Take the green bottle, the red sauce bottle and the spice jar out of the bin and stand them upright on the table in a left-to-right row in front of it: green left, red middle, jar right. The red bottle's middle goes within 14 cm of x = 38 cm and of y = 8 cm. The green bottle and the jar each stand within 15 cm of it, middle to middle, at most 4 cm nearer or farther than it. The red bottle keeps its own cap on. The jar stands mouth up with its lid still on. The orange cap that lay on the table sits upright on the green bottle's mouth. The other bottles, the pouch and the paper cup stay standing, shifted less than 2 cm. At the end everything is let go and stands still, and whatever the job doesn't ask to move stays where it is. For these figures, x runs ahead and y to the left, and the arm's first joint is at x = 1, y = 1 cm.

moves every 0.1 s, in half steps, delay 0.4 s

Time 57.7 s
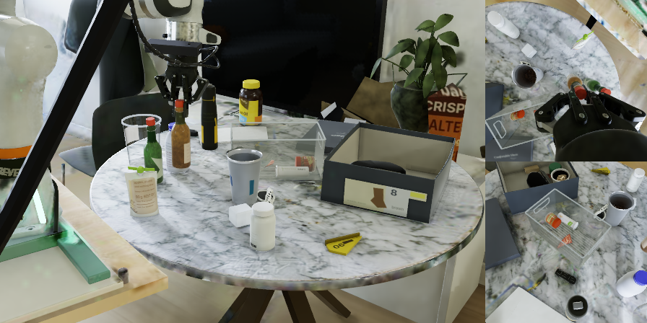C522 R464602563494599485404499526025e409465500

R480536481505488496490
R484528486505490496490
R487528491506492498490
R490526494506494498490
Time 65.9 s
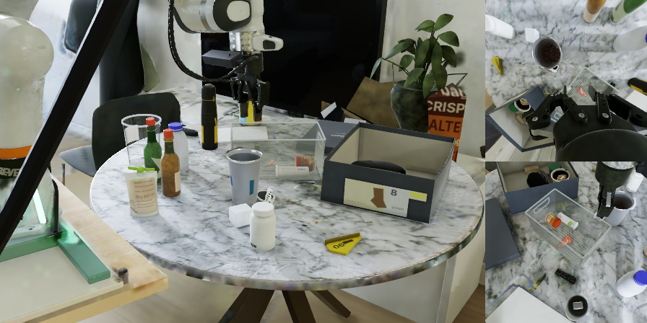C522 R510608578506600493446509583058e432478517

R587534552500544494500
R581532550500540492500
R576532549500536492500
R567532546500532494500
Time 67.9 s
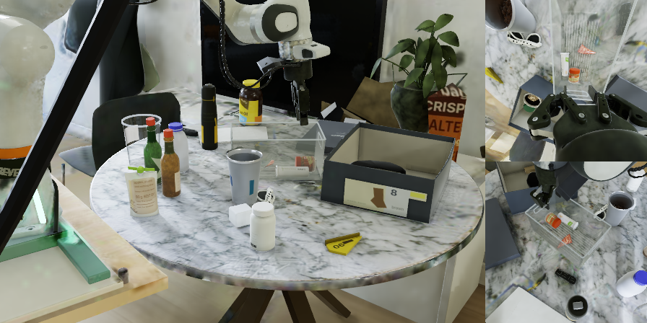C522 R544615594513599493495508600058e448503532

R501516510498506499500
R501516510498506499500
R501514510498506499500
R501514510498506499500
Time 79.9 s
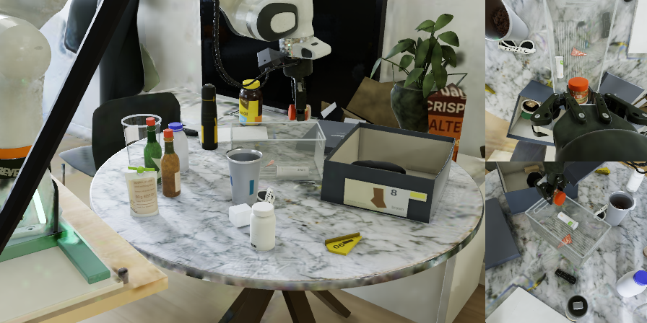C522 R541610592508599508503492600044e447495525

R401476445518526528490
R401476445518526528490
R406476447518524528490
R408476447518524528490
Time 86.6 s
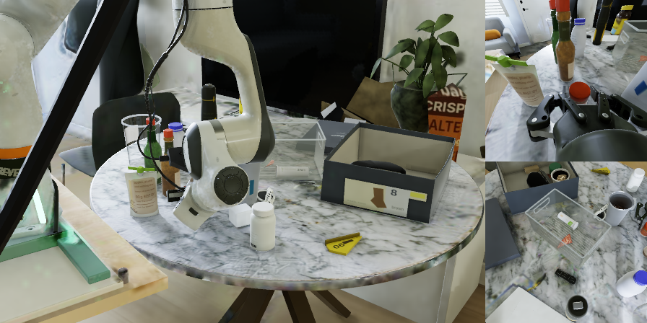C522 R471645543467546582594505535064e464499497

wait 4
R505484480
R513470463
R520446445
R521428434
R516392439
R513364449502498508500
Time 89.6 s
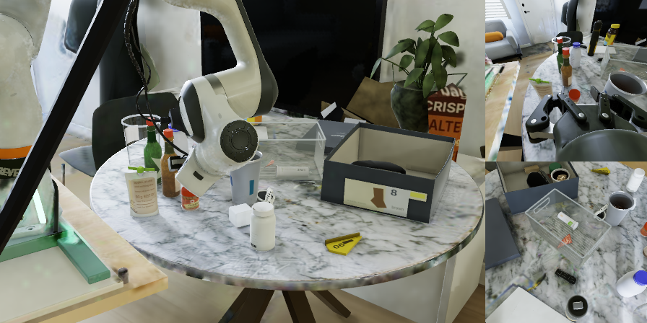C522 R475619530468547582594504534067e447480490

R506498500
R506498500
R508498500
R506500500
R506500500
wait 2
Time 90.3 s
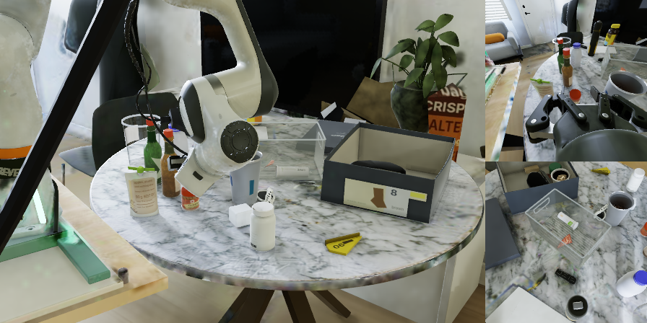C522 R475619530467547582594505535067e447480490

hold
hold
hold
hold
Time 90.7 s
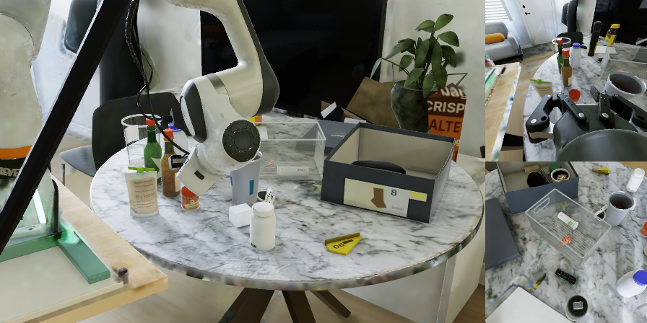C522 R476619530467547582594505535067e447480490

hold
hold
hold
hold
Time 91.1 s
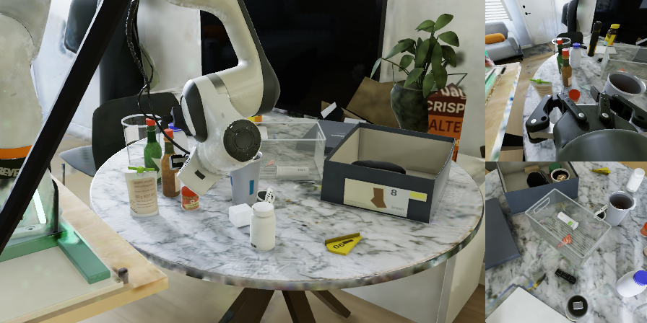C522 R476619530467547582594505535067e447480490

hold
hold
hold
hold
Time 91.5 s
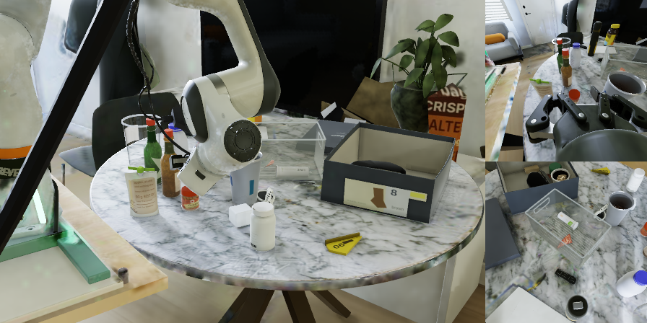C522 R476619530467546582594505535067e448480490

done
